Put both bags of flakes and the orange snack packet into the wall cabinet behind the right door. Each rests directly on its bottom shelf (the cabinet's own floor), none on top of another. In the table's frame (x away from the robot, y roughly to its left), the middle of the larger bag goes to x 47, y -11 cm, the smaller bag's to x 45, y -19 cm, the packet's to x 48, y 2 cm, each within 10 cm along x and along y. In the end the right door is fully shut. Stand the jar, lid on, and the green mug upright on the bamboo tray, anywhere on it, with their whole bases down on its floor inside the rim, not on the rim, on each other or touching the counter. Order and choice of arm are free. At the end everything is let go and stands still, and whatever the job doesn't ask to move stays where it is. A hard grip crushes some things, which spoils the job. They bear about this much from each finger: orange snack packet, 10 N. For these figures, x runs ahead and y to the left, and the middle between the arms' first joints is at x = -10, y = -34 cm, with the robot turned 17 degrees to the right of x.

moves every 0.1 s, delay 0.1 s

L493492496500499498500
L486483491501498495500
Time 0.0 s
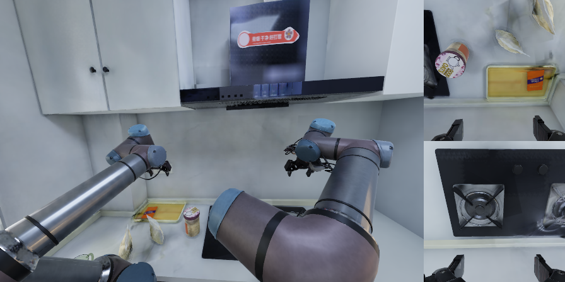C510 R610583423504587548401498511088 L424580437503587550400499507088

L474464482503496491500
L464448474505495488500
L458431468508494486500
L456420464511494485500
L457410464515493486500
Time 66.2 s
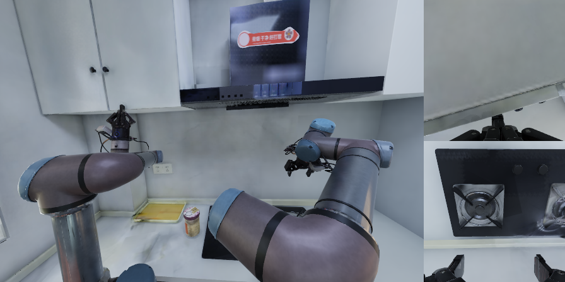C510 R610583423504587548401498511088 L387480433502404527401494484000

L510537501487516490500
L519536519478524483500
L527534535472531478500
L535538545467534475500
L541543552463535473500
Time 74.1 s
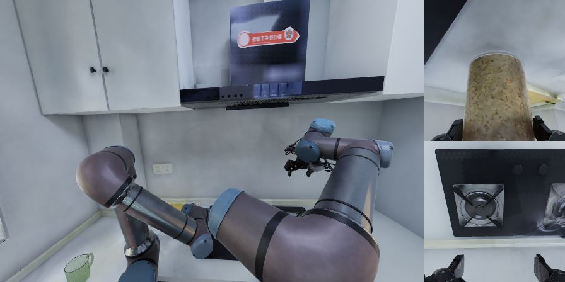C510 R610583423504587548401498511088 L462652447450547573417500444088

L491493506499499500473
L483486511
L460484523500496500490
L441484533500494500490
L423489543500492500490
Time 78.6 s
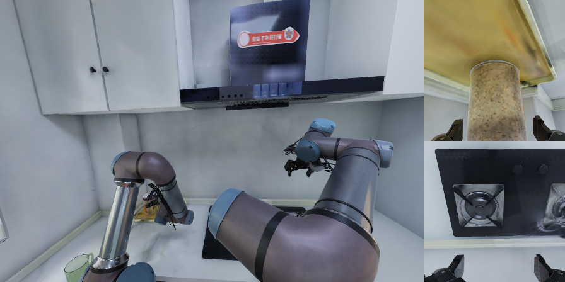C510 R610583423504587548401498511088 L381655491431547555438500422088

L500439467495500501500
L479456451490500501500
L460473437486501501500
L447491426482501500500
L440503418480502499500
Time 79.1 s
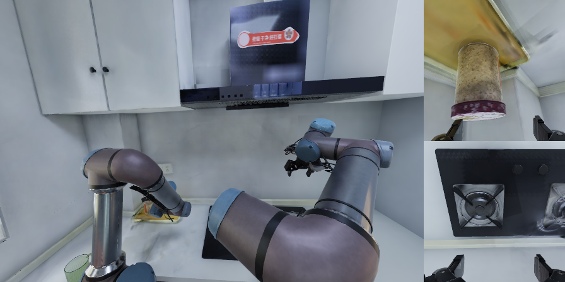C510 R610583423504587548401498511088 L378639480431550552437494422088

L439511413479502498500
L440516410478503498500
L442520408476504496500
L443523407474505495500
L444524407471507492492
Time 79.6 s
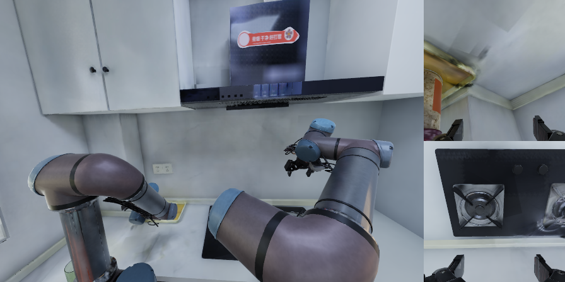C510 R610583423504587548401498511088 L360642455433562541435478427088

L444524407468509489492
L442519408466513483477
L441514408464516478477
L443507408468519473472
L447502405473521469473
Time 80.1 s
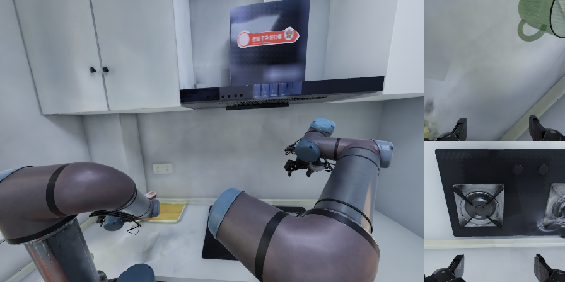C510 R610583423504587548401498511088 L342649427445581522425464445073

L457503401482522467479
L467505398489522467480
L480512402497520470492
L491518407503518473493
L499519425506514480500
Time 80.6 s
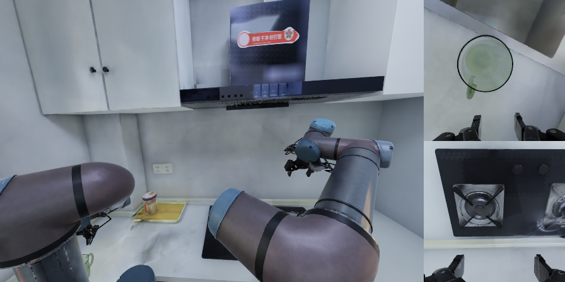C510 R610583423504587548401498511088 L330651398478597513406483469045

L503519441507511485500
L504514462506507491500
L503509477504504495500
L502506488502502497500
L501503494
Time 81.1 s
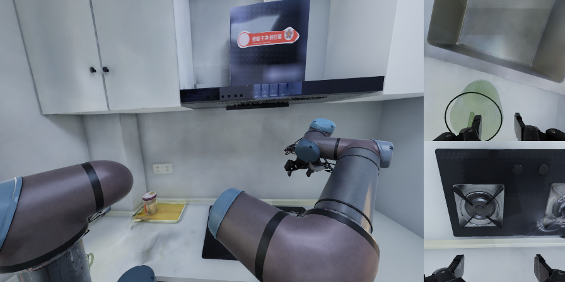C510 R610583423504587548401498511088 L330656381495598520402499479045

L501502497
hold
hold
hold
hold
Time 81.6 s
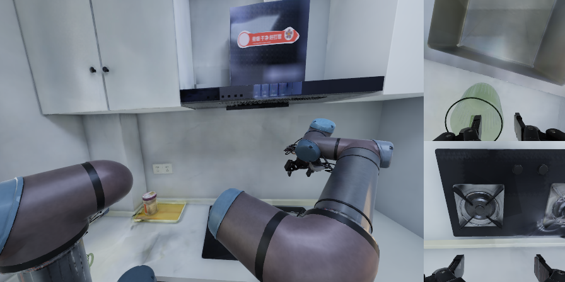C510 R610583423504587548401498511088 L330656380496598520402500480045

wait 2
L498506504
L496512507
L495519509
L495524510
L496524509
L497523507
L498516505500500500460
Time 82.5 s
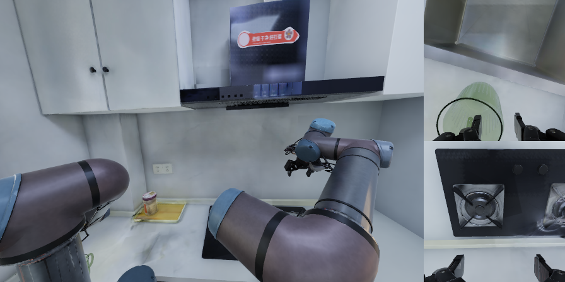C510 R610583423504587548401498511088 L329662382496598520402500480045

L499511503500500500460
L499506502500500500460
L500502501
L500489501500500501471
L500476501500500501486
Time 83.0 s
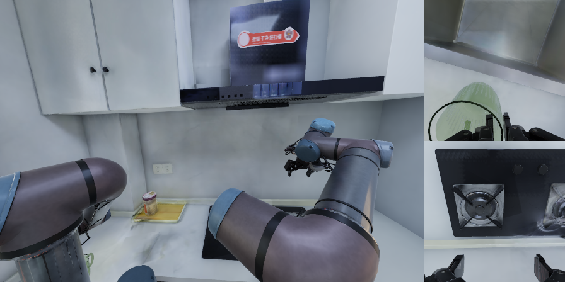C510 R610583423504587548401498511088 L329665383496598520402501480011

L500468501500500501495
L499463501501500501495
L499470501501500500495
L499479500
L499487500
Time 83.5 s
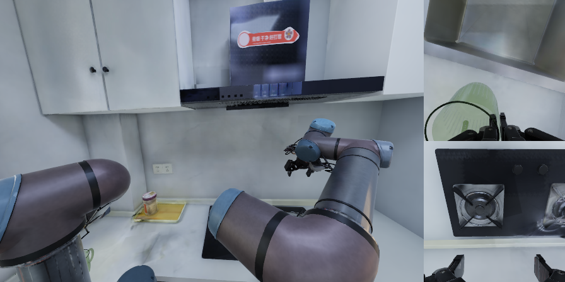C510 R610583423504587548401498511088 L329658383496598520402500480006

L499492500
L499495500
L499496500
L499497500
hold
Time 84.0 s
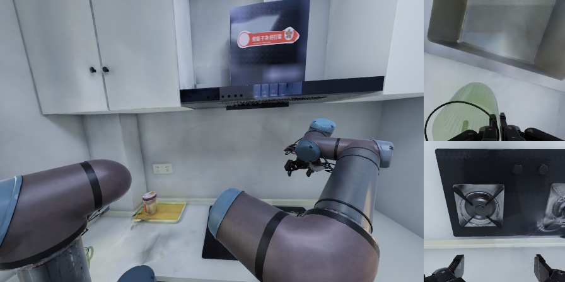C510 R610583423504587548401498511088 L329656383496598521402501480006

hold
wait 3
L505494508500502500495
L510487517500504500495
L524485537500510500495
L537486556500515500495
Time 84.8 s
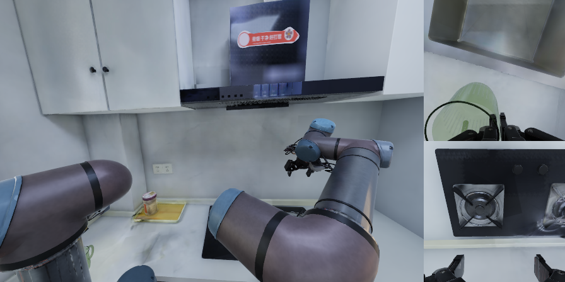C510 R610583423504587548401498511088 L330654385496598521402500481006

L549490571499520500495
L556495582499523500495
L561498587499524500495
L564501590500525500495
L565501591500525500495
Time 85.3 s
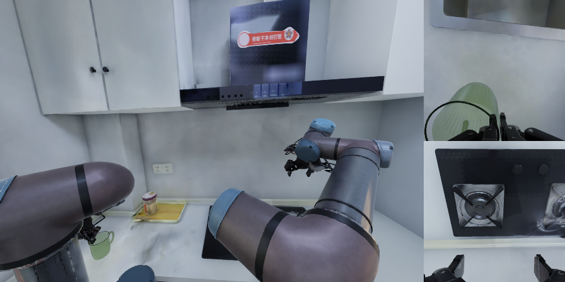C510 R610583423504587548401498511088 L343651406500598521400500501006

L565501592500526500495
L565501593500526500495
L565501594500526500495
L565502594500526500495
L565502594500526500495
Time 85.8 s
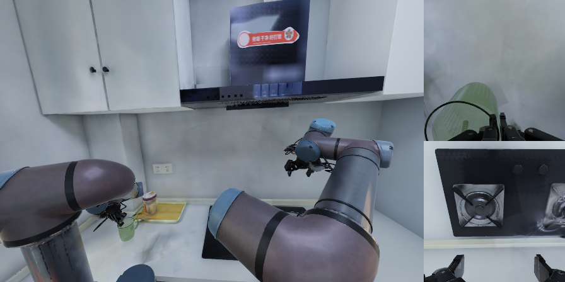C510 R610583423504587548401498511088 L362651433506598520404500527006

L565502594500526500495
L565502594500526500495
L566502594500526500495
L566502593500526500495
L566502593499526500495
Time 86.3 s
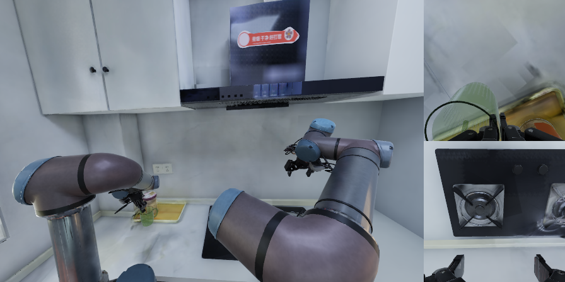C510 R610583423504587548401498511088 L381651462511598518414500552006

L566502593499526500495
L565506592499526500495
L564509591500525500495
L551522572500520500495
L539534553500515500495
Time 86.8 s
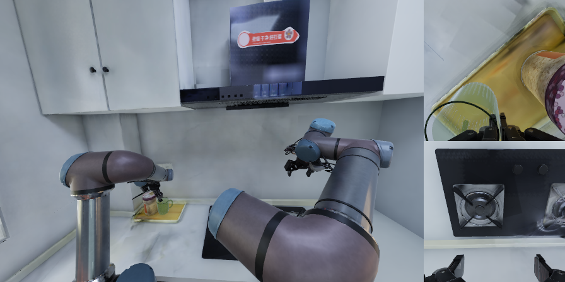C510 R610583423504587548401498511088 L400652489515598514431500573006

L524536532500509500495
L514534518500505500495
L508524509500503500535
L504516504500501500535
L503510502499501500535
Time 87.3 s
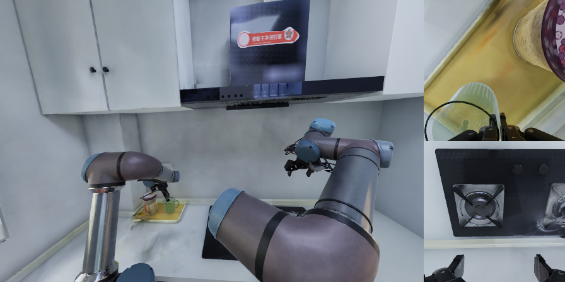C510 R610583423504587548401498511088 L408660500517598513439500579006

L502506500499500500535
L501504500499500500520
L501503500499500500506
L501502500
hold
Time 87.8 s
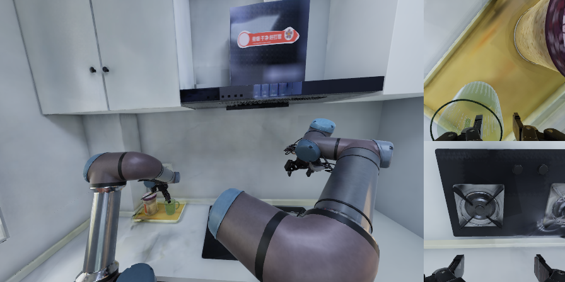C510 R610583423504587548401498511088 L408662500517598513439500579041

hold
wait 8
L498489498
L496478497
L489458492501500500513
L483441488501500500513
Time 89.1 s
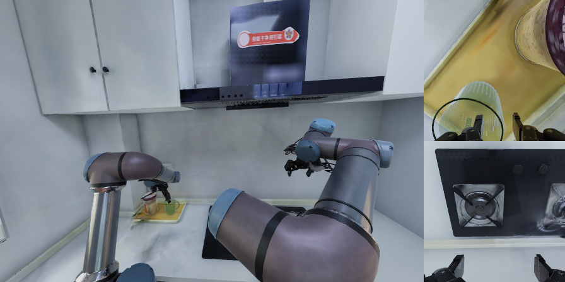C510 R610583423504587548401498511088 L408660500517598512439501579041

L476431482501500500540
L472426478500500500540
L474436479500500500536
L478448482500500500534
L485465487500500500520
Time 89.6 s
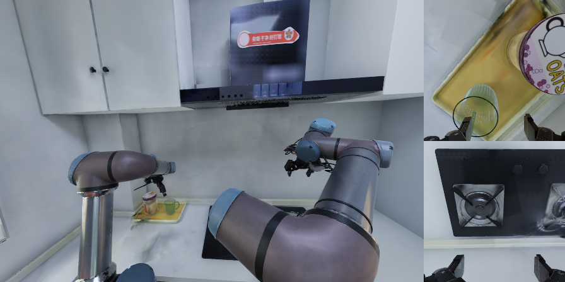C510 R610583423504587548401498511088 L401642495516598513439500579075

L491479492500500500507
L495488496
L497494498
L499496499
L499498499
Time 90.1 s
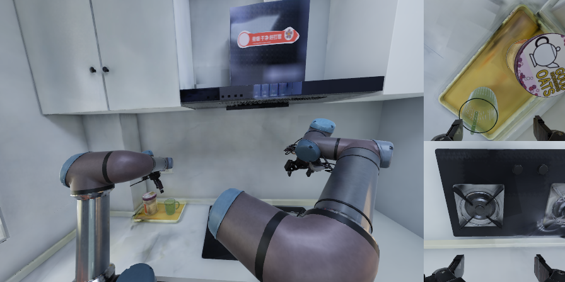C510 R610583423504587548401498511088 L398635492516598512439500579088

hold
hold
hold
hold
hold
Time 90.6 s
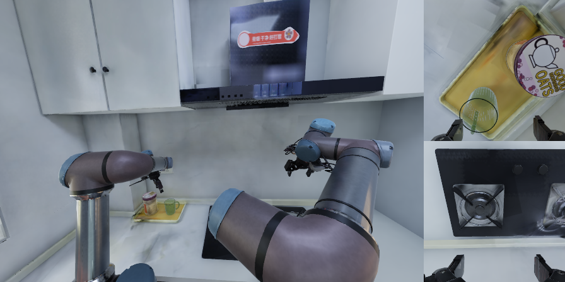C510 R610583423504587548401498511088 L398634492516598513439500579088

hold
hold
hold
hold
hold
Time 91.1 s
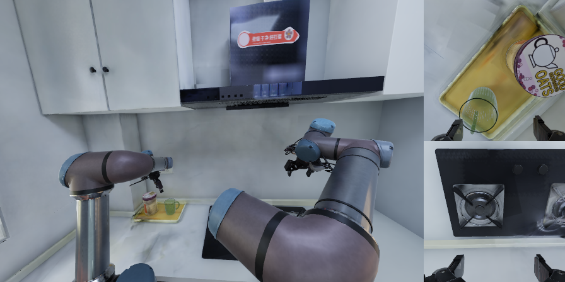C510 R610583423504587548401498511088 L398634492516598513439500579088

hold
hold
hold
hold
hold
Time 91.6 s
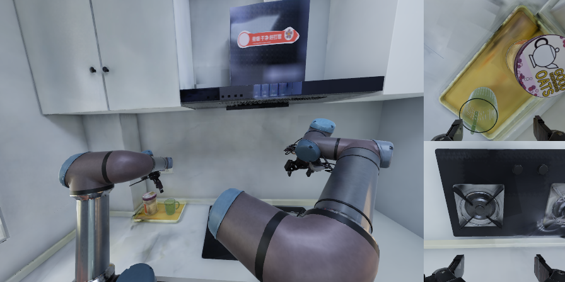C510 R610583423504587548401498511088 L398635492516598513439500579088

done
